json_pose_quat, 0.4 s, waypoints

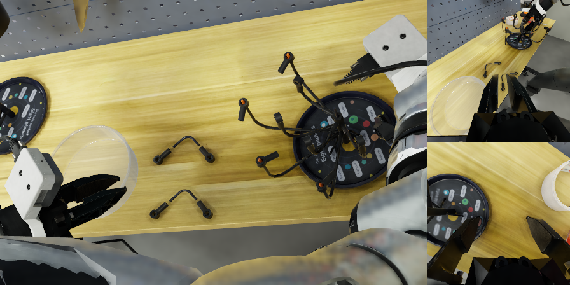R 332 -161 16, 42 24 -87, 59 -80 7, 82. L 191 155 96, 61 -61 -50, -71 -71 1, 14. Camera -15 -215 697, 37 37 -85, 15 -93 -33
{"right": {"position": [0.332, -0.161, 0.016], "rotation": [0.048, -0.917, -0.310, -0.248], "gripper": 0.082}, "left": {"position": [0.191, 0.155, 0.096], "rotation": [0.196, 0.802, -0.328, 0.459], "gripper": 0.014}}

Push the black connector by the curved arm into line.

{"right": {"position": [0.329, -0.163, 0.014], "rotation": [0.043, -0.920, -0.307, -0.240]}, "left": {"position": [0.189, 0.158, 0.098], "rotation": [0.194, 0.804, -0.324, 0.458]}}
